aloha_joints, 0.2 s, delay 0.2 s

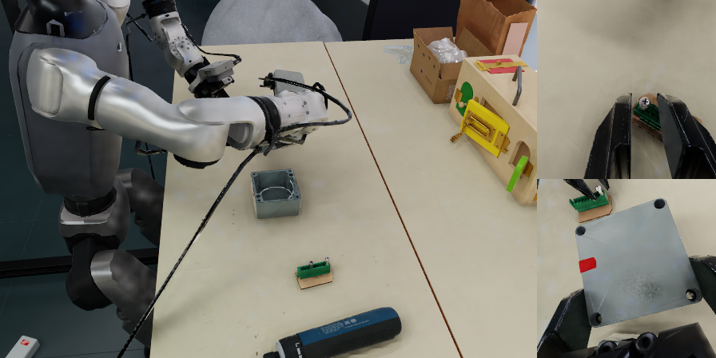R joints -83 -39 79 27 46 5 66, 285 11 75, -24 66 -71, 95 33 -2, 75. L joints -70 94 -123 -28 -61 -24 7, 218 136 32, 56 -59 -58, -72 -70 1, 18. Camera 224 -698 580, 6 76 -65, 100 -8 1
[-1.217, 1.632, -2.155, -0.496, -1.061, -0.422, 0.128, 0.22, -1.442, -0.675, 1.381, 0.475, 0.799, 0.080, 1.152, 0.94]

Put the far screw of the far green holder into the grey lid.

[-1.226, 1.642, -2.154, -0.499, -1.063, -0.416, 0.111, 0.03, -1.442, -0.675, 1.381, 0.475, 0.799, 0.080, 1.152, 0.75]
